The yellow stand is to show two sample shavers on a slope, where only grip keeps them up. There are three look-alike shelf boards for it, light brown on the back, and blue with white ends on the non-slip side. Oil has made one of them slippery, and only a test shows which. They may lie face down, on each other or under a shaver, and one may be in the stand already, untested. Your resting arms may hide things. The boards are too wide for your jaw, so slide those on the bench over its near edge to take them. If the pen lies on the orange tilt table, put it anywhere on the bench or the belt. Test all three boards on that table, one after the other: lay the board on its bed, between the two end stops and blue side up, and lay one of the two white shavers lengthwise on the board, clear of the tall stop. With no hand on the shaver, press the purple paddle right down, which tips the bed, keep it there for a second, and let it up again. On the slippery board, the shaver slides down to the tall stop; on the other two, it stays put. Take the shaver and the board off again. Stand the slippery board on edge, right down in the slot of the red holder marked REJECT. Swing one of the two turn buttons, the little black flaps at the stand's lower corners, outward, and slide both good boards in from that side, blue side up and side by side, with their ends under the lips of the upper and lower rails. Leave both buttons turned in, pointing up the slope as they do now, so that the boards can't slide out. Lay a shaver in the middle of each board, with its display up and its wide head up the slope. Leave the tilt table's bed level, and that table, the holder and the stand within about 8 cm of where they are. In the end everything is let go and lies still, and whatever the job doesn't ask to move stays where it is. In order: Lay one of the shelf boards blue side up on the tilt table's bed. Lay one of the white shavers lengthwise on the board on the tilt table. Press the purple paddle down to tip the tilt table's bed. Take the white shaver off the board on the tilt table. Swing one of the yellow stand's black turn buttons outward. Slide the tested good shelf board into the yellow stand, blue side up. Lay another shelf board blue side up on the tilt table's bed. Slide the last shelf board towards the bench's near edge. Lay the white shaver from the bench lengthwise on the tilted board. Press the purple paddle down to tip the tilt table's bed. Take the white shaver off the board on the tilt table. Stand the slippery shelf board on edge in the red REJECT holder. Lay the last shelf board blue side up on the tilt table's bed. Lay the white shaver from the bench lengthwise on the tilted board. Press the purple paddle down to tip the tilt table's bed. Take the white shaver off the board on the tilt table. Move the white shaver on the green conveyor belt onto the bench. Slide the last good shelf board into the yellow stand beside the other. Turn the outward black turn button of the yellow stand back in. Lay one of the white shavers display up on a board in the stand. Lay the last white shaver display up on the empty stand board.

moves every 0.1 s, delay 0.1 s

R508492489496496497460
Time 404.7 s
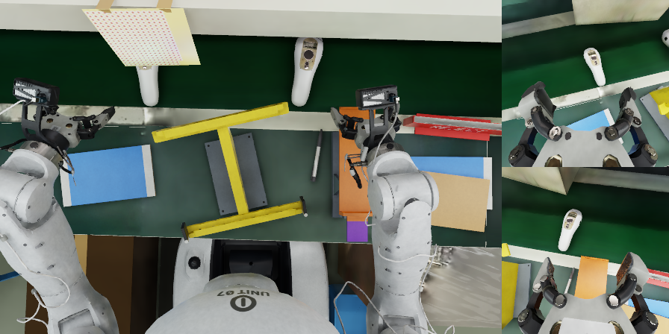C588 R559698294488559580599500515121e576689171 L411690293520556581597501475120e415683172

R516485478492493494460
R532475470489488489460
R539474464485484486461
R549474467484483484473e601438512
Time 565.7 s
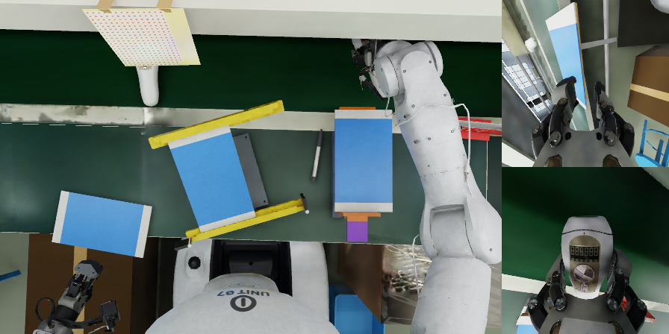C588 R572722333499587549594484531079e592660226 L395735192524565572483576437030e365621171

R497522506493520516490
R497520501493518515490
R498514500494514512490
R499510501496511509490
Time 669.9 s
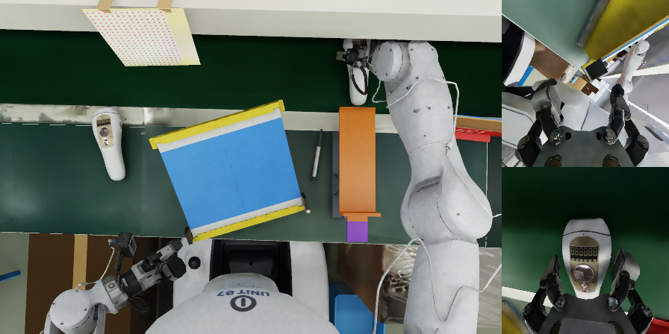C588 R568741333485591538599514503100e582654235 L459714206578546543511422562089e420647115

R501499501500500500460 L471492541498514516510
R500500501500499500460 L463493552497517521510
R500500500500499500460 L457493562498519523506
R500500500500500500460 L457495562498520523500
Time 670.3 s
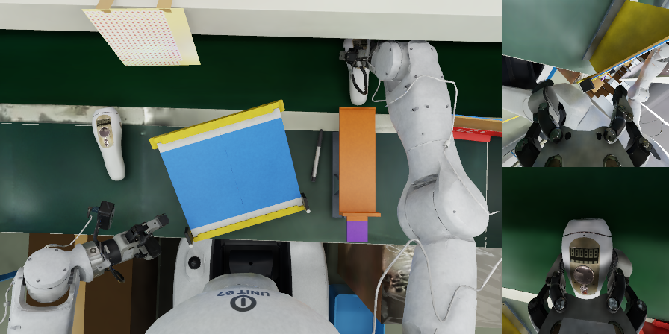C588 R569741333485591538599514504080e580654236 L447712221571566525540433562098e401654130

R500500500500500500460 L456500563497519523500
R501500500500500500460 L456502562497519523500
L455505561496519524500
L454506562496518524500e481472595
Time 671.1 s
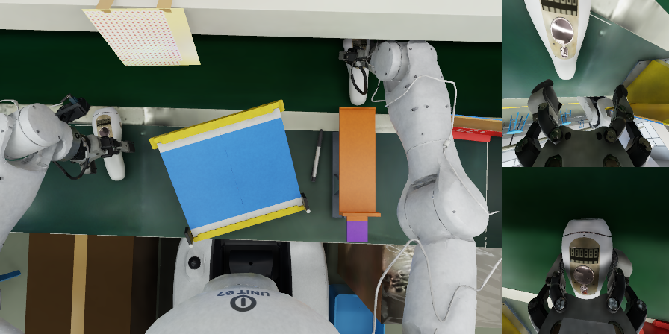C588 R568741333485591538599514504080e580654236 L415719264522597489593482531099e377647198

L474506537498510513500
L482506524498506509500
L492504511499503504500
L497500504
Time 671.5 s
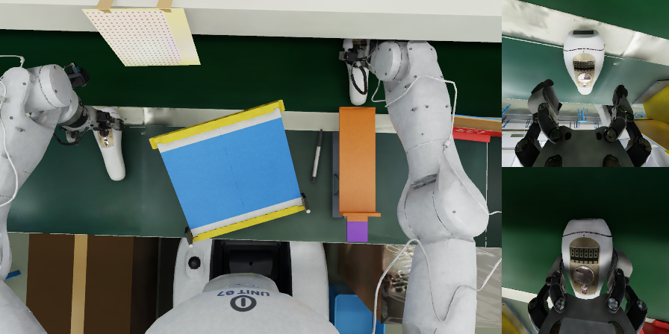C588 R568741333485591538599514504080e580654236 L405723278504599484598499518099e383643215

L498499501
hold
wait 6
R500487502 L500512498
R500474503 L500523497
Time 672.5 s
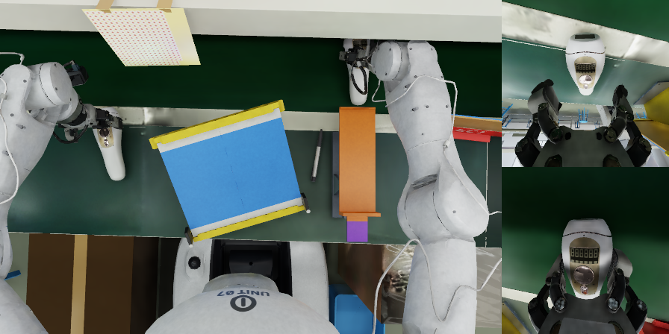C588 R569741333485591538599514504080e581654235 L405723278503599484598500518099e384643216

R497466506502502502490 L501531494
R493466506503503503490 L502533494e507505505
R489469504505507507490 L502528494498500500500e506503506
R485470503506510510490 L499522496
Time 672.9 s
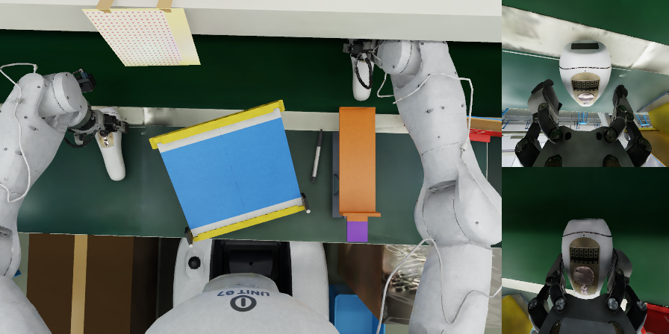C588 R568729334485590541599517499080e588652233 L405734277504599484598499518099e386645217

R482472500507511511490 L500512499
R479472499507511512490 L501505498
R477470497508511512490 L501501500500500500460
R477469496508512512490 L501501500500500500460e498493503
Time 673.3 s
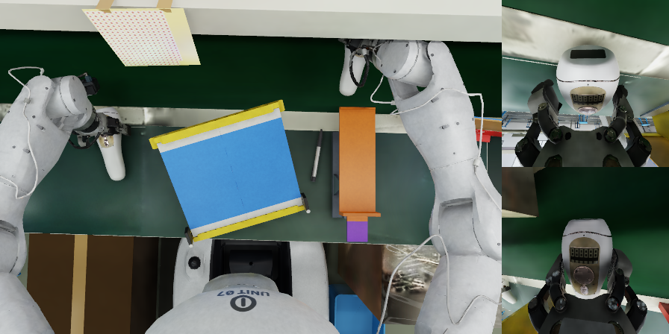C588 R561718335480583552593533485080e595655227 L404738276503598483598500518093e387646218

R484482496505506507490 L501501500500500500460e498491504
R484483493505505505490 L500500500500500501460
R482477490506508507490 L500501500500500501460
R479476490506506507490 L502501499500500500460
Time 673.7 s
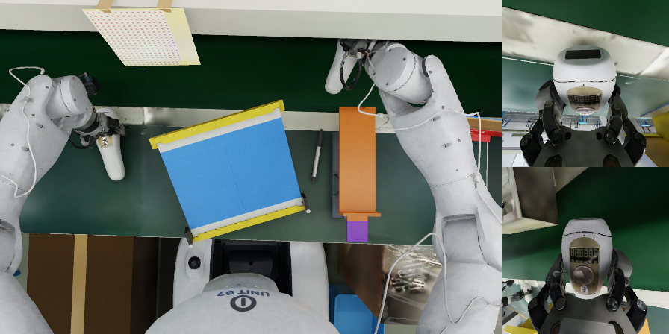C588 R554709333479576562587544477080e598659221 L404738276503598483598501518079e387645219

R481478486505503505490 L502500499
R481477481506501504490 L501500500
R482479482505500503490 Le499492504
R485483478504497501490 Le498491504
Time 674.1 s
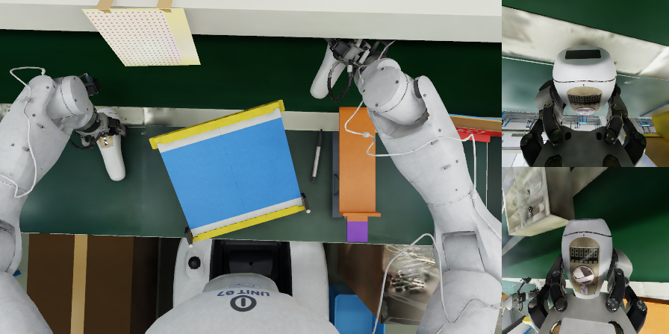C588 R547700327477569569583551476080e601663215 L405738276503598483598500518079e387644219

R486482473504494499490
R487483472504494499490
R487486470503491497490
R487488467503489495490
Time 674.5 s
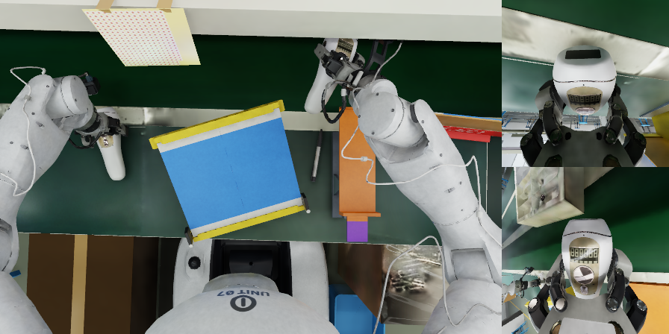C588 R541694317472566570585551485080e605662210 L405738276503599483598500518079e387643220

R489490469503489495490
R487493468502489495490
R486494467502489494490 Le499493503
R484494468502489495490 Le499492503
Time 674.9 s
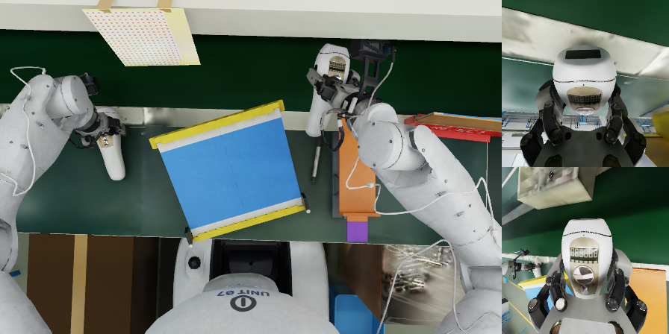C588 R537690305467566567589545500080e611659205 L405738276503599483598500518079e387642220

R483495469502489495490
R481496468503490494490
R480496469503490494490e502500496
R478498470503492495490e498504499
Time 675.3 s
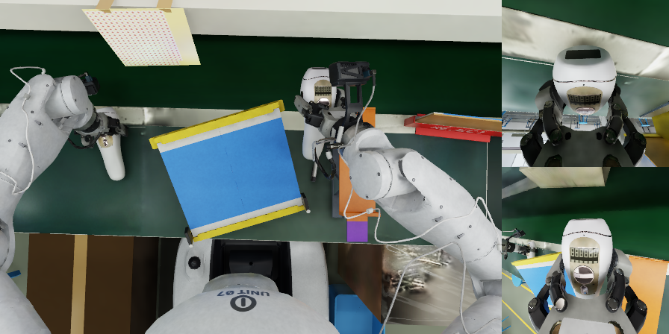C588 R530688292463567564592537515080e615656203 L405738276503599483598501518079e386641221

R475499472503494495490
R471500470502493495490
R480498482502495498490
R480499484502497498490 Le499494503
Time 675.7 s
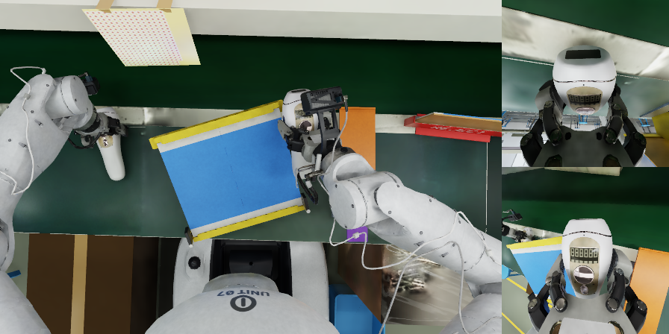C588 R522689282463568563593529523080e613657204 L405738276502599483598501518079e386640221

R476502481503497495490 Le499493503
R468502475503495496490
R479500485502497498490e479527497
R482503486500498499490
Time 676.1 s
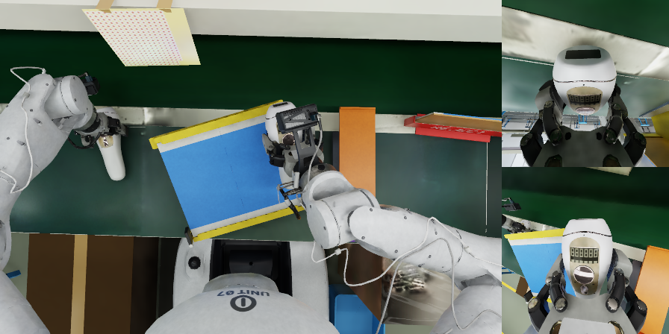C588 R514690275465567565593522528080e608662207 L405738276503598483598500518079e386639222

R484503489501498497490
R482504486501497498490
R485504488501498499490
R489503491500498499490e487513496
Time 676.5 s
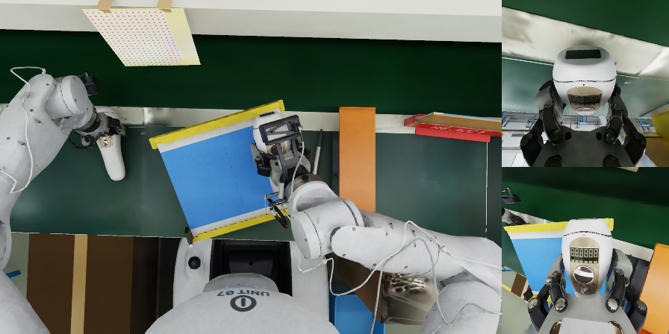C588 R508691271466568565594517531080e601669206 L405738276503598483598500518079e386639222

R490502493
R492501495500499499490
R493501495
R493500496501499499490e486514492 Le500494503
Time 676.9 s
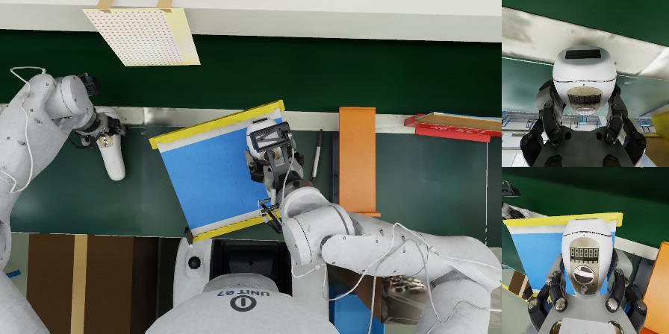C588 R505693269467569564593515532080e598672206 L405738276503598483598500518079e386639222

R493500496e484517488 Le500493503
R493502494499500500490
R496501497
R497499499e495504497
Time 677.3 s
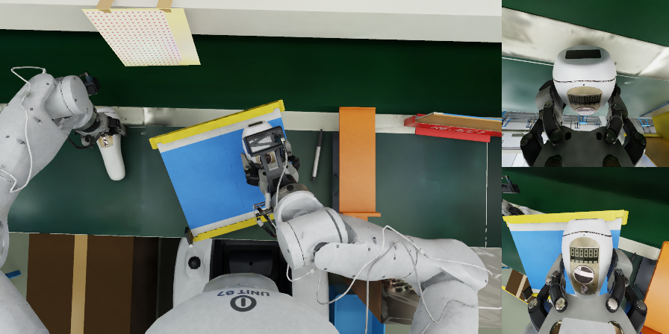C588 R504693267467569565593513533080e594676204 L405738276503599483598501518079e387637223

R498498500e496504496
R498499500
hold
R499498501
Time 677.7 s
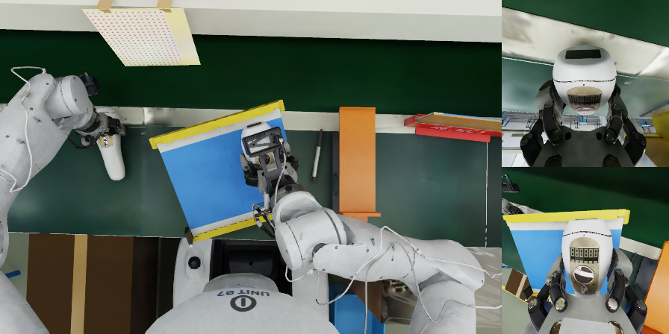C588 R503693267467569564593513533080e593677203 L405738276503599483598501518079e387637223

hold
hold
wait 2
R500507497
R500514494
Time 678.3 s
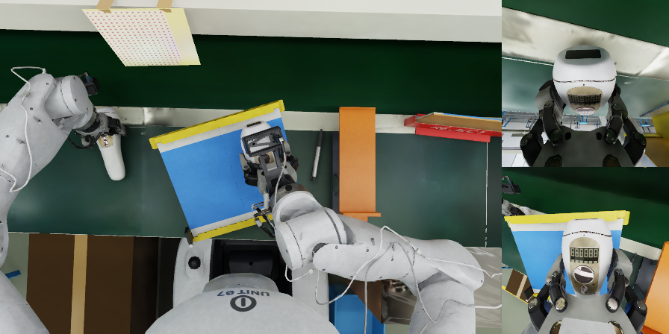C588 R503693267467569565593514533080e593677202 L405738276503599483598501518079e387637223

R500518492499499499490
R500517493e492514476
R501514497e488515475
R500513497
